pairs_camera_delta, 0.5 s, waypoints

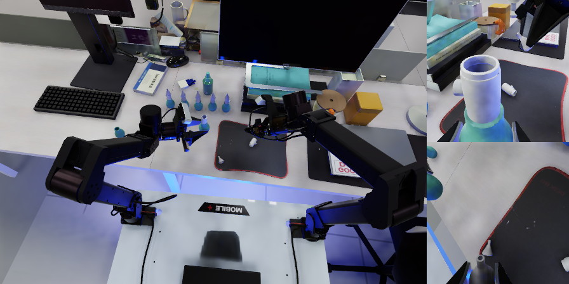R 124 -42 787, -74 9 67, 65 -15 74, 19. L -34 -52 798, 95 -13 28, 25 84 -48, 38. Camera 819, 1 -49 -87

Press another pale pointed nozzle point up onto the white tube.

R: position x=-72 y=-44 z=-47 rotation rx=+24.2 ry=-26.8 rz=-6.3 grip=-19 | L: position x=+0 y=+0 z=+0 grip=-38
